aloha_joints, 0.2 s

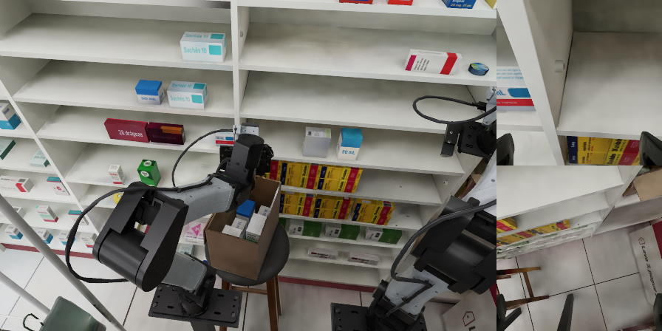R joints -32 80 101 -84 -8 -16, 259 -347 406, 45 -11 -89, -25 -97 -1, 98. L joints -23 69 31 15 -25 -10, 361 136 272, 93 6 -37, 7 -100 0, 83. Camera -265 55 886, 68 8 -73, 12 -99 0
[-0.397, 1.202, 0.533, 0.258, -0.434, -0.179, 0.85, -0.567, 1.403, 1.754, -1.465, -0.146, -0.274, 1.00]

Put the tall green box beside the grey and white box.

[-0.249, 1.128, 0.503, 0.216, -0.226, -0.096, 0.84, -0.567, 1.403, 1.754, -1.465, -0.146, -0.274, 1.00]
